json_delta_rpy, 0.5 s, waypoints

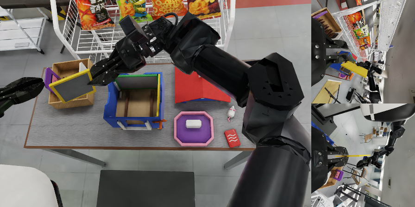R 430 59 300, -41 88 -25, 87 45 18, 6. L 437 221 296, 56 -78 -28, -78 -61 14, 17. Camera 135 -192 839, 37 11 -92, 0 -99 -12

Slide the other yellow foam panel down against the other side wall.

{"right": {"position": {"x": 5.7, "y": -3.3, "z": 14.4}, "rotation": {"roll": -21.8, "pitch": -22.4, "yaw": 14.7}, "grip": 0.00}, "left": {"position": {"x": 59.7, "y": 53.0, "z": -63.2}, "rotation": {"roll": 17.0, "pitch": 15.8, "yaw": 26.8}, "grip": 0.20}}
